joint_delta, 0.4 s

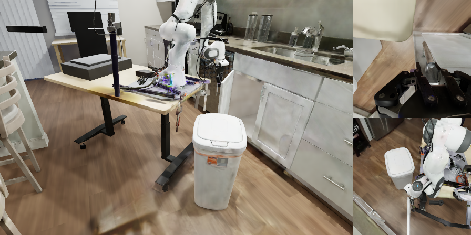R joints 84 33 -11 -147 30 183 41, 193 372 -241, 12 1 -99, -11 99 -1, 30. Camera 689 -1147 314, -45 75 -49, 86 52 0

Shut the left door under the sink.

R420533494553424521400499
